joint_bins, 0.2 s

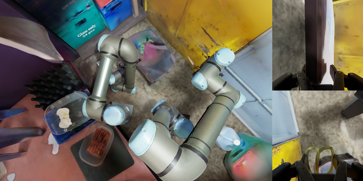R joints 58 -107 131 -115 -90 -70, 352 -269 462, 1 0 -100, -61 79 0, 60. L joints 85 -6 128 -275 -122 -253, 455 156 177, 70 -59 -40, 29 -27 92, 54. Camera 86 10 1391, 10 10 -99, 17 -98 -9

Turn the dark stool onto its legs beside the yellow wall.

128 128 128 128 128 128 147 124 128 124 130 131 126 157
